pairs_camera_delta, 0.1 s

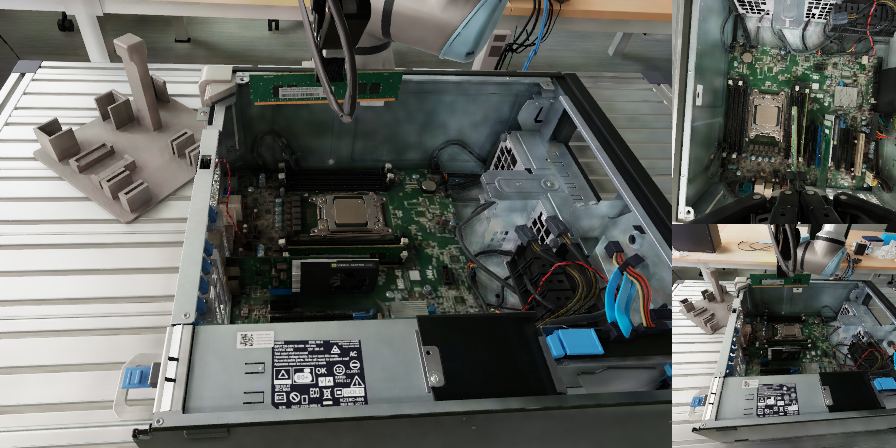R -6 -134 411, -7 65 75, 15 75 -64, 1. Camera 486, 7 -66 -75

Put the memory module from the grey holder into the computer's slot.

position x=-1 y=+17 z=+11 rotation rx=-0.4 ry=+0.2 rz=+0.3 grip=-1
